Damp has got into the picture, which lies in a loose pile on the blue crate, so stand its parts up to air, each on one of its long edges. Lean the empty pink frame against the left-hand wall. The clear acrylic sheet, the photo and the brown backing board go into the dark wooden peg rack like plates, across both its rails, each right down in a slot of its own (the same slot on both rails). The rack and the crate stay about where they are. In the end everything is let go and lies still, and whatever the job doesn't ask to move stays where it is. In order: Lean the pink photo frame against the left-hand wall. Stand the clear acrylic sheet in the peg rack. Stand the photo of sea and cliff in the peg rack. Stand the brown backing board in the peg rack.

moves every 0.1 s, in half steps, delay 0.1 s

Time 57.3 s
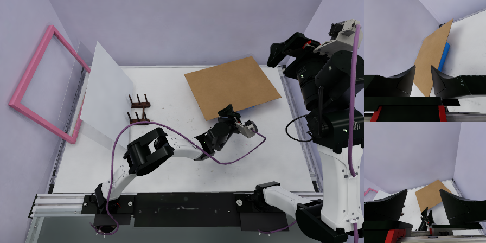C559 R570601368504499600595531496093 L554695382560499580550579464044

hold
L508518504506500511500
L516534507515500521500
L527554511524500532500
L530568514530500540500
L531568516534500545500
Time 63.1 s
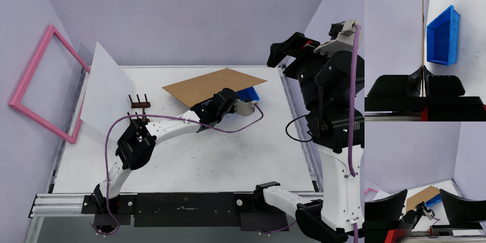C559 R570601368504499600595531496093 L540682397548539579518583448003

L370268508493466441498
L363280503496466441498
L359294501494464443498
L354312498494464443498
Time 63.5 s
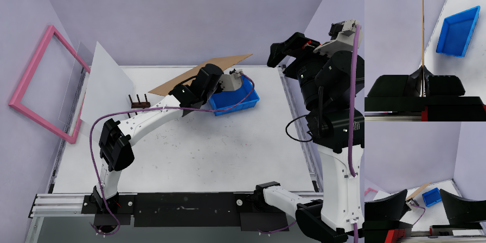C559 R570601368504499600595531496093 L521659400541537583543573447003

L350326493494464443498
L344340486494464443498
L340346481495464440498
L338354475495462437498
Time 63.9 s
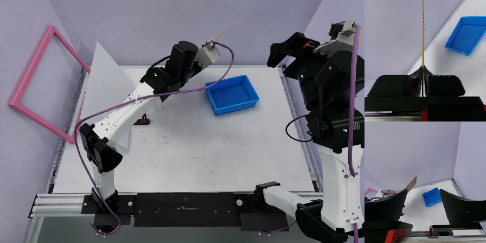C559 R570601368504499600595531496093 L498644402531539587566557451003

L338362469497462436498
L342380464495460434498
L346396460495460434498
L359420460494460435498
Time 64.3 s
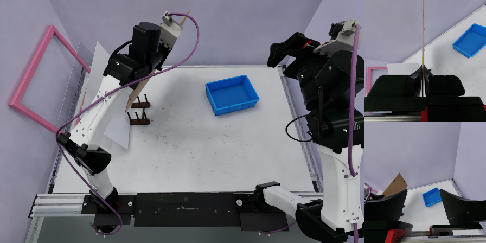C559 R570601368504499600595531496093 L472634401520541589587534465003

L372438460492460437498
L389456462491462438498
L401466464489464439498
L416474470493466444498
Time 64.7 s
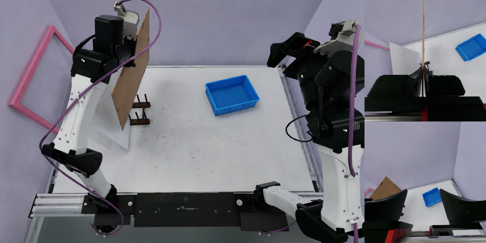C559 R570601368504499600595531496093 L450635397509550586598509485003

L428476471495468450498
L445472477503474459498
L459470482506478467498
L483464488511488476498
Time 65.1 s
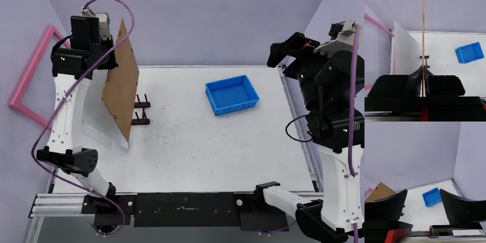C559 R570601368504499600595531496093 L437638394503558581600492502003

L499460493515494483498
L509454495518498488498
L512452498520500489498
L509452498521500491498
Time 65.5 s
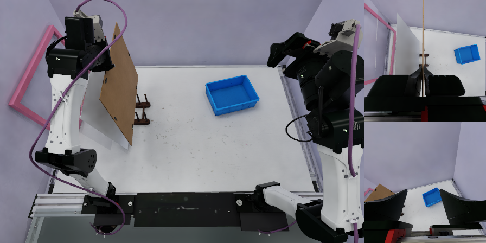C559 R570601368504499600595531496093 L436639393503560580599488505003

L507452499519500492498
L506452501521500494498
L505456506519500495498
L504468512516500497498
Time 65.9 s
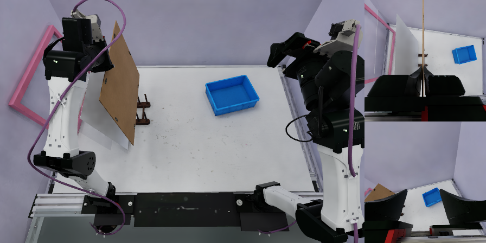C559 R570601368504499600595531496093 L437636392505556583599485505003

L503482513510500500498
L502494512
L498502507
L498506504
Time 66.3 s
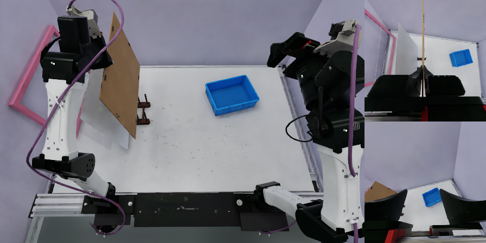C559 R570601368504499600595531496093 L437632393505551586599484504003

L498506504
L500506503
L498506504
L498506504
L498506504
L500506503
L500506503
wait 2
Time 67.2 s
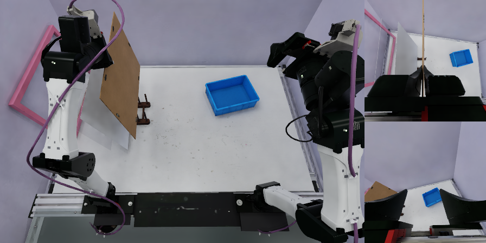C559 R570601368504499600595531496093 L437633393505552585599484504003

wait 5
L500522503497500500498
L499544508496500498498
L500574510
L505584506
L507548499506502498498
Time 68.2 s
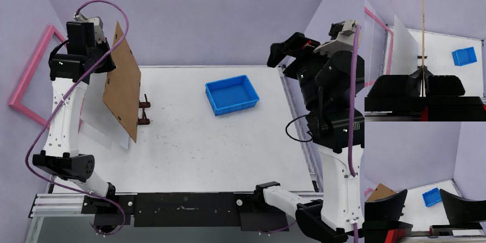C559 R570601368504499600595531496093 L437647395504559580599485506003

L508522501515502496498
L507508505519500498498
L505518503516500497498
L506516501512500498498
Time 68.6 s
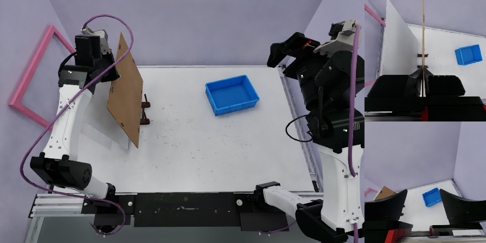C559 R570601368504499600595531496093 L437654395505558581599484505003

L507516502512500498498
L506512501512500498498
L506508498509500498498
L505502496509500498498
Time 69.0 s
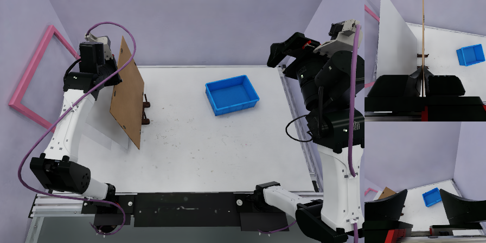C559 R570601368504499600595531496093 L438660396505557582599484505003

L505500496509500498498
L505506493509500498498
L505508493507500499498
L505506493506500498498
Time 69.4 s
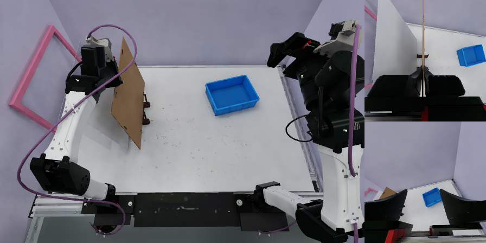C559 R570601368504499600595531496093 L438661396505556583599484505003

L505504493
L505504493
L505502491
L504502489
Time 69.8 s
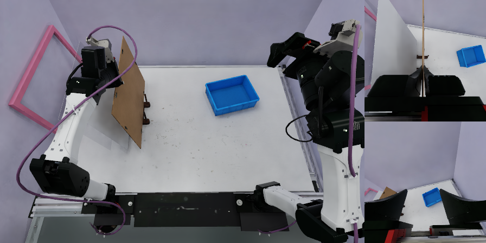C559 R570601368504499600595531496093 L438661397505555584599484504003

L504502489
L504502489
L505502491
L504502492
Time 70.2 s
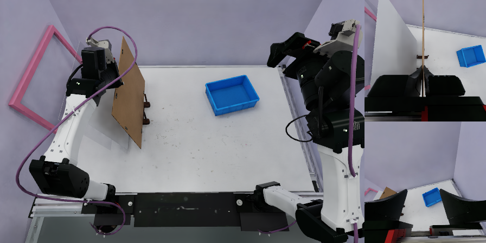C559 R570601368504499600595531496093 L438661396506554584599484504003

L502500496
hold
hold
L500500500500500500540
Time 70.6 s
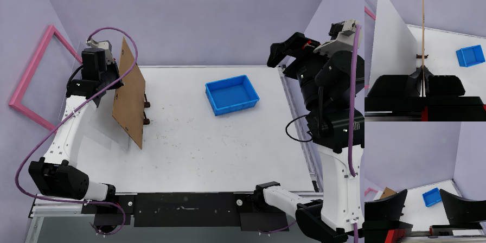C559 R570601368504499600595531496093 L438661395506554584598483504003

L500500500500500500540
L499502498498500501535
L499514496494500502505
L500520497491500502500
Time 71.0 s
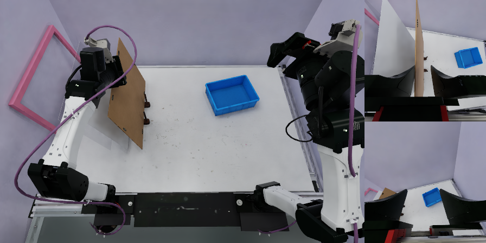C559 R570601368504499600595531496093 L439659396506551586598482504044

L500520497491500502500
L500520497491500502500
L500518497491500502500
L494506487485500504500
L488492476480500504500
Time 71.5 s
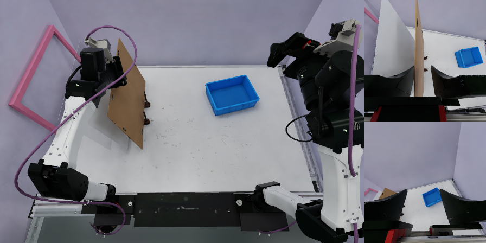C559 R570601368504499600595531496093 L439660395506553585598482504044

L481424495500494503500
L473366511520486502500
L511384486528490500500
L545430448528496500500
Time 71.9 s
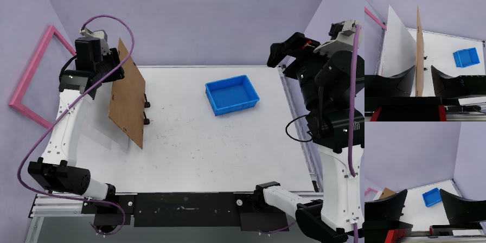C559 R570601368504499600595531496093 L438643396503547588598483506044

L564494427514502501500
L567502427513506500500
L529486466514498499500
L502486493512492498500
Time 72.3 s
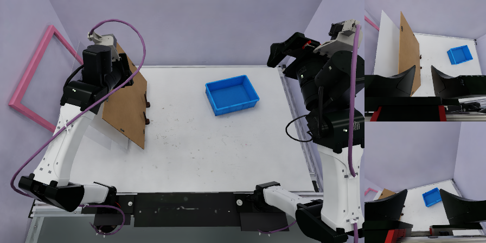C559 R570601368504499600595531496093 L451644383509544589599484498044

L488490507509490498500
L488494510506492498500
L489496509504494499500
L491496508504496499500
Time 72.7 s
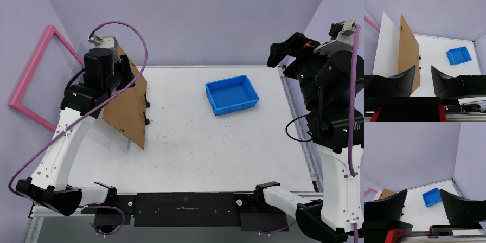C559 R570601368504499600595531496093 L450643384507542590599483500044

L492496506504496499500
L494498505
L494496502
L497496500
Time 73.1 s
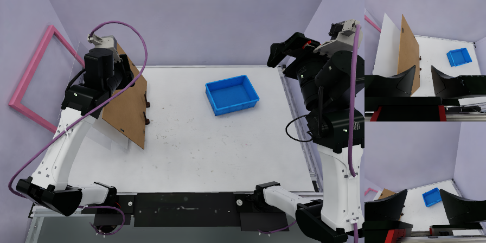C559 R570601368504499600595531496093 L449643385506541591599483501044

L497496497
L499498496
L499498496
hold
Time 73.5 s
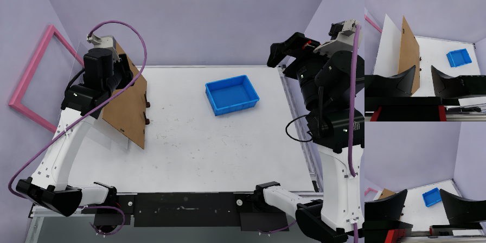C559 R570601368504499600595531496093 L449643384506540591599483501044

hold
hold
hold
hold
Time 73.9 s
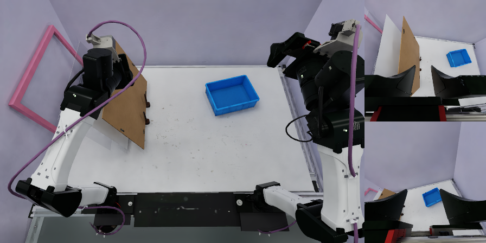C559 R570601368504499600595531496093 L449643384506540591599483501044

hold
hold
hold
hold
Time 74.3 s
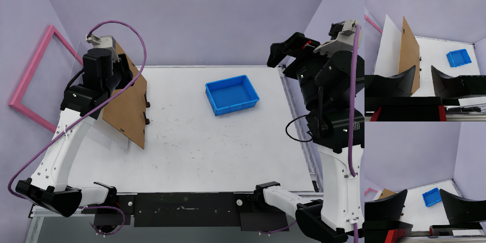C559 R570601368504499600595531496093 L449643384506540591599483501044

hold
hold
hold
hold
